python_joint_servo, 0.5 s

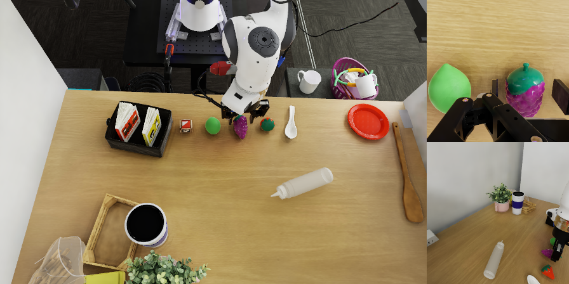R joints 14 18 1 -137 -1 153 11, 481 131 34, -2 -1 -100, -7 100 -1, 65. Camera 949 -1 828, -44 5 -90, 1 100 5
arm.servo_j([0.243, 0.310, 0.024, -2.383, -0.024, 2.677, 0.187])
arm.gripper.move(0.065)

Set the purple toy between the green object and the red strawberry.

arm.servo_j([0.239, -0.004, 0.036, -2.400, 0.004, 2.377, 0.169])
arm.gripper.move(0.073)
